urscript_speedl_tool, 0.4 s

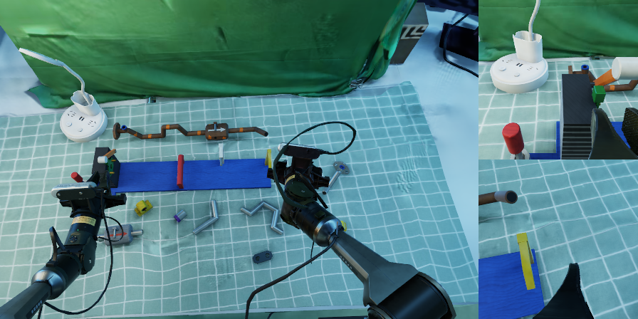R 162 773 352, 18 70 69, 98 -7 -19, 58. L -329 762 315, -4 31 95, 100 0 4, 19. Camera 902, 1 90 43, 100 -2 0

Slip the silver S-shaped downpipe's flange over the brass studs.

speedl(in_tool([-0.056, 0.117, 0.106, -0.69, -0.21, 0.43]), a=5) # right
rq_move(154) # right
speedl(in_tool([0.000, 0.000, 0.000, 0.00, 0.00, 0.00]), a=5) # left
rq_move(210) # left
